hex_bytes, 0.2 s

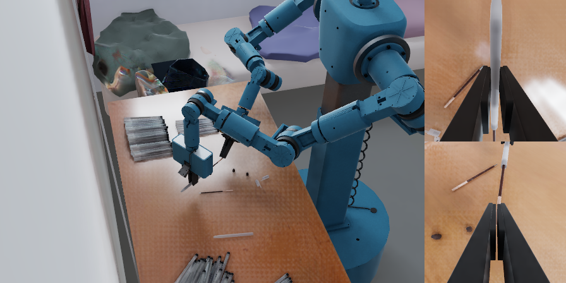R 40 1469 1476, -40 71 -58, -83 -1 56, 1. L -63 1475 1359, 0 100 0, -75 1 66, 7. Camera 1533, 0 69 72, 100 0 0

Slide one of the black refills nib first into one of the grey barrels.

8ED8348F0800800800FFF800800800800800800FFF
